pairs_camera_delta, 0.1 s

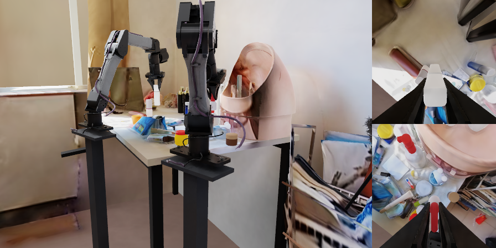R 104 -106 1121, 20 79 58, 88 11 -45, 16. L -166 -200 1649, 6 92 39, 99 -1 -13, 27. Camera 305, 0 -98 -20

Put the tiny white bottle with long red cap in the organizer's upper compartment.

R: position x=+8 y=-23 z=-9 rotation rx=-3.3 ry=-3.3 rz=+0.2 grip=-15 | L: position x=+11 y=-11 z=-40 rotation rx=-2.9 ry=+7.3 rz=-3.6 grip=-13
